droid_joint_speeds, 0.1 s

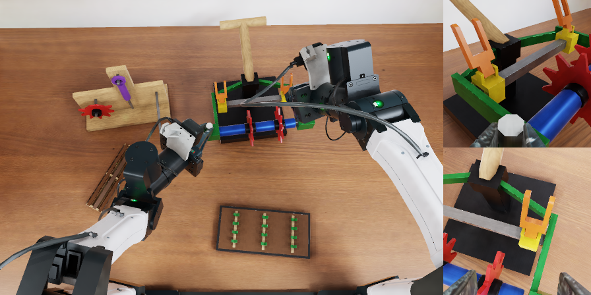R joints 15 91 80 -39 -9 -3, 407 -106 222, 57 32 -76, 40 -91 -8, 46. L joints -13 85 23 48 27 7, 357 87 156, 75 -64 -20, -65 -76 0, 13. Camera 25 41 881, 37 2 -93, 0 -100 -2

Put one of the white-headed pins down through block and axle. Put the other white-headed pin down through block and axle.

[0.20, 0.65, 1.01, -0.77, 0.40, 0.43, 0.50, 0.00, 0.00, 0.00, 0.00, 0.00, 0.00, 1.00]
